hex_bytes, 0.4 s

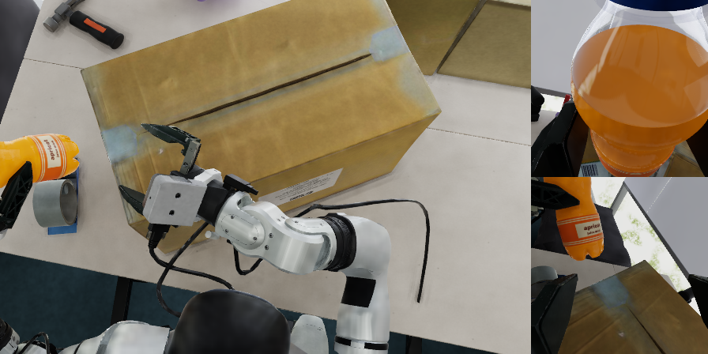R -156 556 188, -85 16 50, 37 -49 79, 81. L -329 590 201, 47 -33 82, 75 -35 -57, 58. Camera 919, 0 96 29, 100 0 0

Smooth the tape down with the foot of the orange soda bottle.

8008008008008008000117A07BF7CF855821735C86
